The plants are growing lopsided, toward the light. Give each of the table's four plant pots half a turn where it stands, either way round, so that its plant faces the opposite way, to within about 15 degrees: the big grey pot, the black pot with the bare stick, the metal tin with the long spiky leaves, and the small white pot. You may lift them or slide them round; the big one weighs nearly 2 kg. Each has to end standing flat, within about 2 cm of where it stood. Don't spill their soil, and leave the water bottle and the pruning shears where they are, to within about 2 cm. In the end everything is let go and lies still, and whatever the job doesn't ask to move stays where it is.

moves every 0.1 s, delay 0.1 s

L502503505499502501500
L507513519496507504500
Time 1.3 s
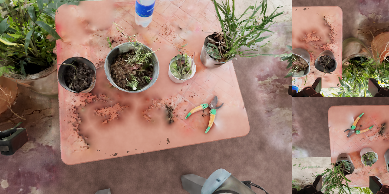C574 R611617293494588547401501486088 L429618265493588548401499487087

L516528539493516508500
L527547560488526513500
L538567578484535517500
L548588589481543520500
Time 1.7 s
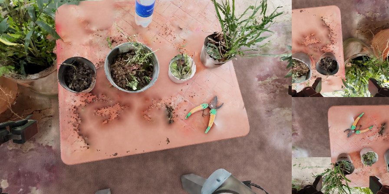C574 R611617293494588547401501486088 L434625275493590543400491502087

L540574571484535516500
L546587571483539517500
L549597567482541517500
L540579552486533513500
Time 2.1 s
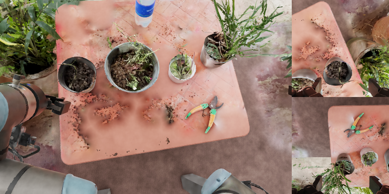C574 R611617293494588547401501486088 L444645293491594531409479536087

L542588549485535514500
L541588542485534513500
L539586536486533512500
L532572528488527509500
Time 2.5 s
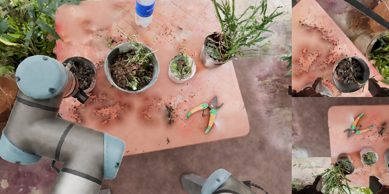C574 R611617293494588547401501486088 L455666305488597522426476563087

L522551518492519506500
L513531511495511504500
L507516506497506502500
L504508503499503501500
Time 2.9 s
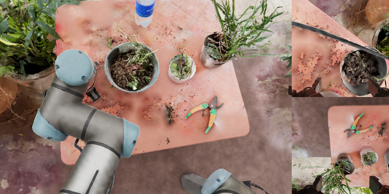C574 R611617293494588547401501486088 L460678309486597518438477575087

L502503502
L501501502
hold
hold
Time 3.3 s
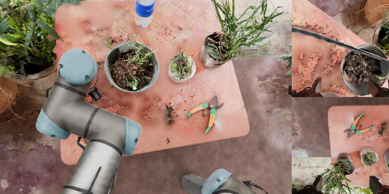C574 R611617293494588547401501486088 L460679309486597518439477576087

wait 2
R499503504499498499500
R497512514497492497500
R491527529494483494500
R480546547491472490500
R464568563489461486500
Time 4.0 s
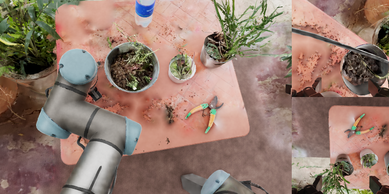C574 R610621297493590544402503478088 L460679310486597518439477576087

R443590574487452483500
R449577560489460486500
R430592560489455484500
R412605555489452482500
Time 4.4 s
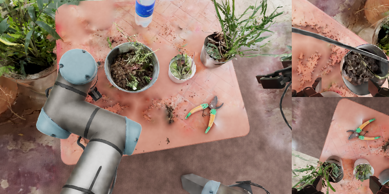C574 R599639313491594532417511445088 L460679310486597518439477576087

R426586541491461485500
R410599535491457483500
R432573522494469487500
R420584515494465486500
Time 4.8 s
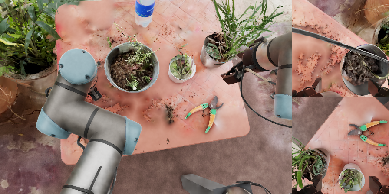C574 R579662324495598521443515419088 L460679309486597518439477576087

R414588508494464486500
R414588501495464486500
R427575497496470488500
R449553496497479492500
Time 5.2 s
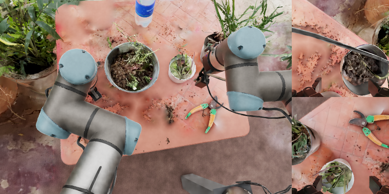C574 R560681326500599516470516406088 L460679310486597518439477576087

R469532496498488495500
R484517497499494497500
R493509499500497499500
R497504500
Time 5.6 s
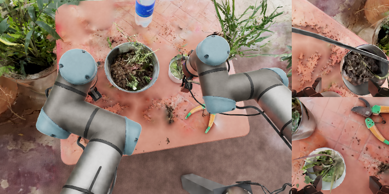C574 R553689325503599515480515403088 L460679310486597518439477576087

R499502500
hold
hold
hold
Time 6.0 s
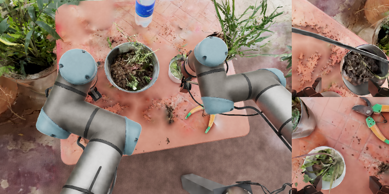C574 R552689325503599516481516403088 L460679310486597518439477576087

hold
hold
R501504500500500500460 L499506501500500500460
R501509501499500500460 L499512502499500500460
R502513502499500500460 L498518502499500500460
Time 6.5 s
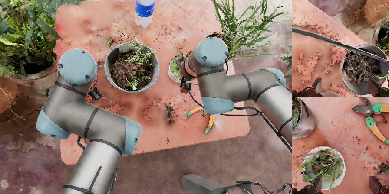C574 R552690325503599515481516403088 L460679310486597518439477576087

R502517502 L497523503
R503519502500500499465 L497525503499500500464
R503519502500500499480 L496525503500500500477
R503518502500500499494 L497524503500500500491
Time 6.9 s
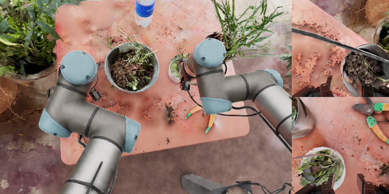C574 R553694325503599515481515403048 L460684310486598517439478576047

R503519502500500500494 L497524503500500500494
R502521503 L497524503
R502522503 L497524503
R501522503 L496523503
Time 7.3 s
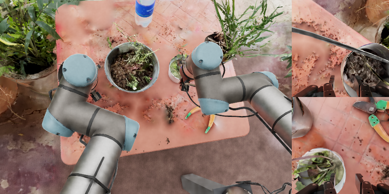C574 R553698326503599515481515403042 L459690311486597518439478576041

R501521503 L496522503
R501519503 L497520503
R501518503 L497519503
R501516503 L498517502
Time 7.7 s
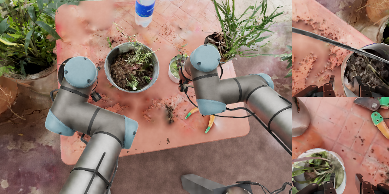C574 R554703326503599515481515403042 L458695312486597518439478576041

R500515502 L498516502
R500513502 L498514501
R500512502 L498513501
R500511502 L498512501
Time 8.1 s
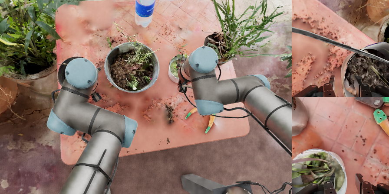C574 R554707327503599515481515403042 L458698313486597518439478576041

R501510502 L498511501
R501505501500500500460 L498506501499500501460
R501501501500500500460 L499502500499500501460
R500497500500500500460 L499498500500500501460
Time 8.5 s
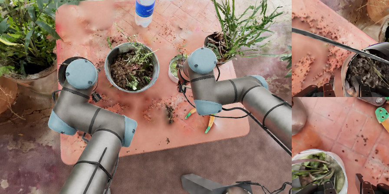C574 R554709327503599515481515403042 L457700313486598517439478576041

R500494500 L499495500
R500492500500500500470 L500493500500500500469
R500490501500500500485 L500491501500500500483
R500490502500500500495 L501491501
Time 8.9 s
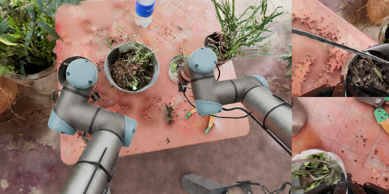C574 R554708327503599514481515403006 L457699312485598517439478576004

R500491502501500500495 L501491502
R500492502501500500495 L500492501
R500493502 L500492501
R500494502 L500493501
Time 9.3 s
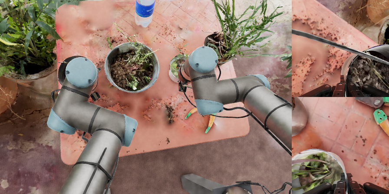C574 R554706327503599514482515403006 L457698313486598516439478576004

R500495502 L500495501
R500496502 L500496502
R500496502 L500497502
R500497502 L500497502
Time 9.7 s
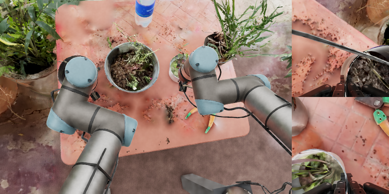C574 R554706327503599515482515403006 L457697313486598517439478576004

R500498502 L500498501
hold
hold
hold
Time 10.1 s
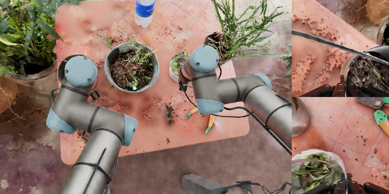C574 R554705327503599515481516403006 L457696313486598517439478576004

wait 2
R498501499499509500495 L496501497500508500496
R495501498499518500495 L492501494500517500496
R494501498499526500495 L488501492500525500496
R494501497500531500495 L485501491500530500496
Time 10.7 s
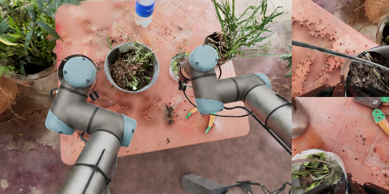C574 R553705327504599515473515405006 L456696312487597518445478581004

R496501497500533500495 L483501492500533500496
R497501497500535500495 L482501492500535500496
R499501497500535500495 L481501494500535500496
R501501498500536500495 L481500495500536500496
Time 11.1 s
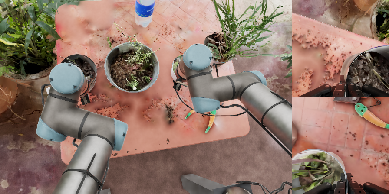C574 R552705327508599513448515416006 L452696311492597521469478593004

R502501498500536500495 L480500496500536500496
R503501499500536500495 L480500498500536499496
R504501500500536500495 L480500499500536499496
R505501501499536500495 L480501501500536499496
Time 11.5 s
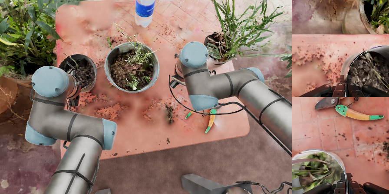C574 R553705326511599510425515435006 L447696310499598522498478598004

R506501502499535500495 L481501503500536500496
R506501503499535500495 L481501505500536500496
R507501504500536499495 L481501506500536500496
R507501505500536499495 L482501507500536500496
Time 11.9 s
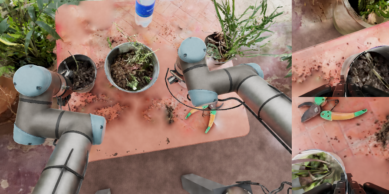C574 R554705327514599506410515459006 L442696311505598522527478594004

R507501507500536499495 L482502508500535500496
R506501508500536500495 L483502510500535500496
R506501510500536500495 L484502511500535499496
R505501512500536500495 L485502512500536499496
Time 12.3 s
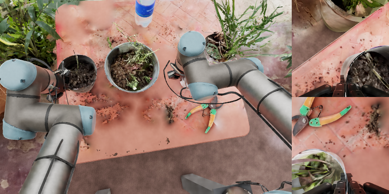C574 R556705329515599502402516488006 L438696313511598519553478582004

R505501513500536500495 L486501513500536499496
R504501514499536500495 L487501514500536500496
R503501515499536500495 L488501516499536500496
R503501517499536500495 L489502516499536500496
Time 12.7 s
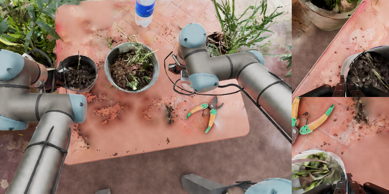C574 R557705332515599497403515518006 L434696316516598515575478563004

R502501518500536500495 L491502517499536500496
R502501519500536500495 L492502518499536499496
R501501519500536500495 L494502518500536499496
R500501520500536500495 L495502519500536499496
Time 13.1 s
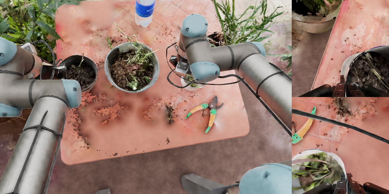C574 R557705336514599493412515545006 L432696320520598509590478538004

R499501520500536500495 L496502519500536499496
R499501521500536500495 L497502519500535499496
R499501521499536500495 L499502520499535499496
R499501521499536500495 L501502520499535500496
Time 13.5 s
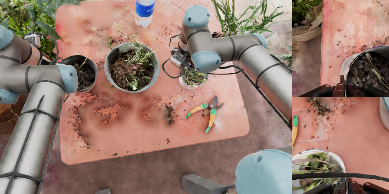C574 R557705341511599489430515569006 L431696325522598503597478510004

R499501521499536500495 L502502520499536500496
R499501520500536500495 L504502519500536500496
R499502519500536500495 L506502519500536500496
R499502518500536500495 L507502518500536499496
